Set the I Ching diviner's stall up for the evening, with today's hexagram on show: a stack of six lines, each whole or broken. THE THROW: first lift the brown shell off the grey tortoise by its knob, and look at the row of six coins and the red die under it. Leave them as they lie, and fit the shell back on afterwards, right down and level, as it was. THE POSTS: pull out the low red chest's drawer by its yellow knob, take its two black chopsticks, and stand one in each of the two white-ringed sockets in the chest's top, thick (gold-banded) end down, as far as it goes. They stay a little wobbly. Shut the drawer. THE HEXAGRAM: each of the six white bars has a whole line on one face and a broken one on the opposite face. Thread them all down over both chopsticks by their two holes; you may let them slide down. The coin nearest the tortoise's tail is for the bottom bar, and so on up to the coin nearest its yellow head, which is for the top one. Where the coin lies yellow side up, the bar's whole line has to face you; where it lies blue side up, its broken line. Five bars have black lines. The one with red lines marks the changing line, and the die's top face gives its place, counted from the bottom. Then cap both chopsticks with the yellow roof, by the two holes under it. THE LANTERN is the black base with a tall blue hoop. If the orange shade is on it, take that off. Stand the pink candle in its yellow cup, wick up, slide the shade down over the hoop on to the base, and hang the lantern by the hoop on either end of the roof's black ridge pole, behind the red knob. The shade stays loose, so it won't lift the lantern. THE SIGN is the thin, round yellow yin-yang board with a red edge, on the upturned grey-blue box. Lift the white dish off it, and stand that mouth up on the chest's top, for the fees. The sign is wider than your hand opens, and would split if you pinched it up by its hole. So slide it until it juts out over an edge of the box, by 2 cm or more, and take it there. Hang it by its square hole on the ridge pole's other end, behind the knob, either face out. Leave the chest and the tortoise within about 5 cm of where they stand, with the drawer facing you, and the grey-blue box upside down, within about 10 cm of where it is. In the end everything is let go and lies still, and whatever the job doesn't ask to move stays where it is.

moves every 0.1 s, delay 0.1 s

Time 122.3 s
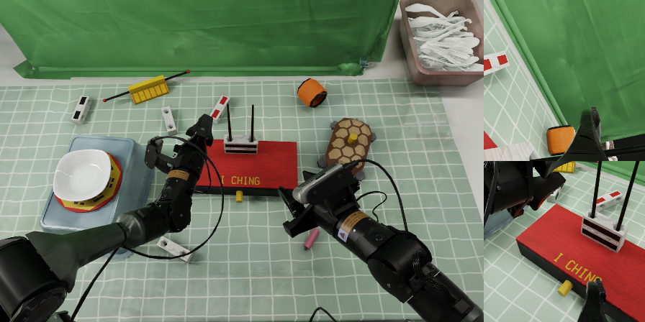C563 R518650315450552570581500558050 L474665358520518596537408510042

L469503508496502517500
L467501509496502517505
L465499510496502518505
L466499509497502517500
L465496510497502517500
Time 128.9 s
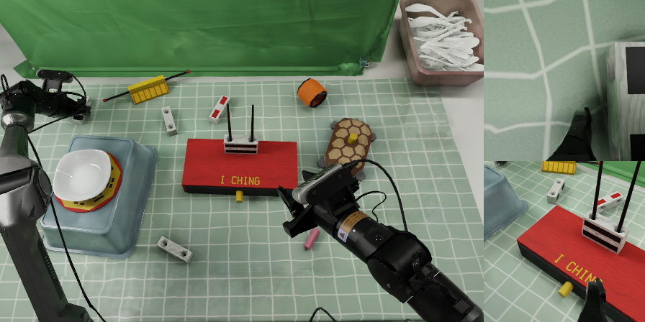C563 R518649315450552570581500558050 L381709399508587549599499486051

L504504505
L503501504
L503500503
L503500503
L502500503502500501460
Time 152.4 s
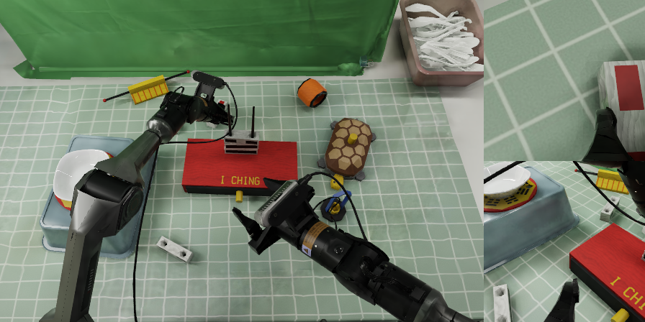C563 R497655310432542560567500575076 L478706395527580553591497458026

R474513478503488507513 L486463497502496494490
R473514475503487507507 L485463495501496493490
R480512473502486511511 L484458489499496490490
R488509473501486514510 L483454482498495489490
R494506480499489511505 L488459488500496491490
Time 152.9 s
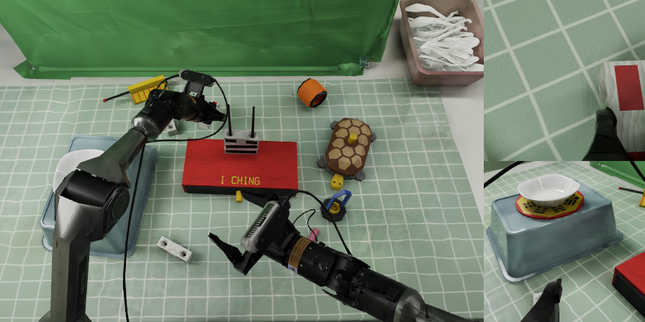C563 R488659301418530549553503585098 L473699388531582548592487463026

R505499493498493511500 L491458485499496490490
R515494505497496512500 L493458480498496489490
R518493508496497512500 L493459478497495489490
R517490512495497512500 L495457476498495489490
R516489517494497511500 L496457473498494488490
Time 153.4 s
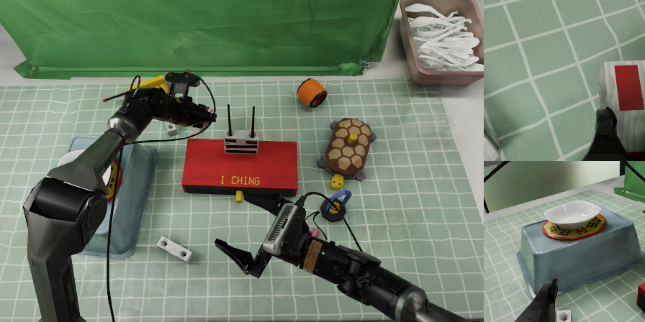C563 R493655303411515543545514588098 L471689376539583541591473469026

R517488522493497510500 L497457469497494488490
R511491515495497507500 L498464481499495490490
R504492512496497505500 L499465480498494490490
R499494512497498503500 L500465476498493489490
R498494515497498503500 L500463469496493488490
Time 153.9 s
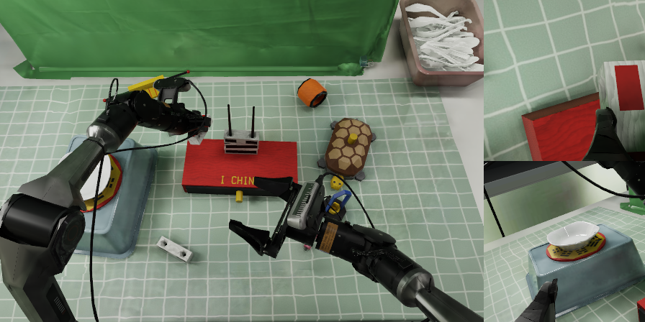C563 R496651309409509540541523588098 L471681363546582535589460477026

R499496513497499503500 L500466478499494490490
R495499509 L501467478499494490490
R492501507 L502466475499493489490
R489501507 L504464468497493487490
R492500506 L504468477499494489490
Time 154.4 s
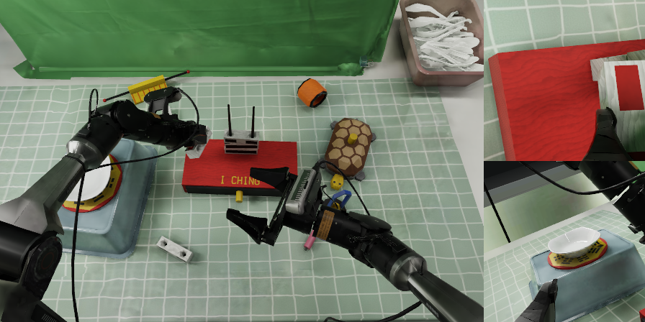C563 R493650312408508538538526589098 L472673350553579531585448487026

R496501506 L506468477499495488490
R499502505 L508467474499495487490
R500502505 L510465468499495486490
R500502504 L508469477500496489490
R500502504 L510468477501497488490
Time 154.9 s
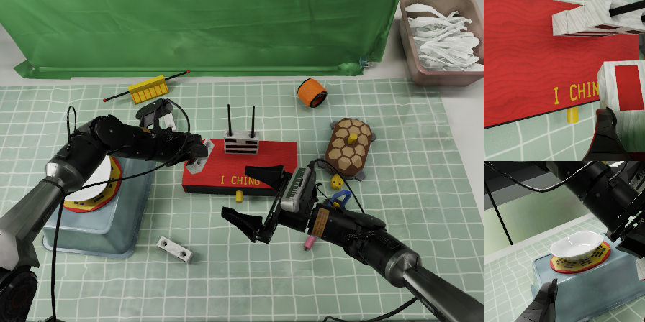C563 R493650312408507538539526588098 L475667339561574529578438493026

R501502503 L512467474501497487490
R501501502 L514465469500498486490
R500501501 L512469476501498488490
L510472480501498490490
L509475483502499491490
